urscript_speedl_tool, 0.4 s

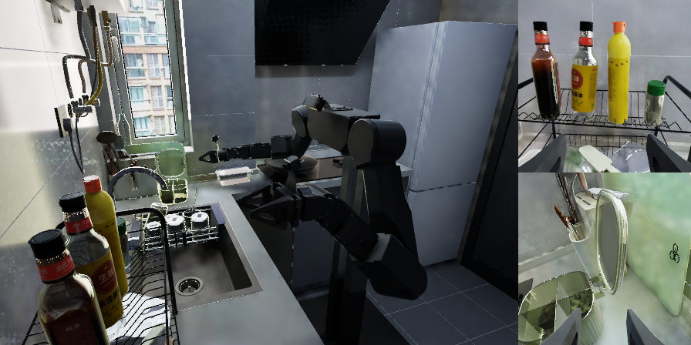R -295 474 1507, -99 16 -4, 0 27 96, 32. L -19 282 564, -91 -10 -41, -41 0 91, 59. Base. Camera 649, 0 34 94, 100 0 0

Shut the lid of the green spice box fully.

speedl(in_tool([0.019, 0.051, 0.039, -0.02, 0.00, -0.02]), a=5) # right
rq_move(173) # right
speedl(in_tool([0.000, 0.000, 0.000, 0.00, 0.00, 0.00]), a=5) # left
rq_move(105) # left
set_base([0.000, 0.000, 0.000])
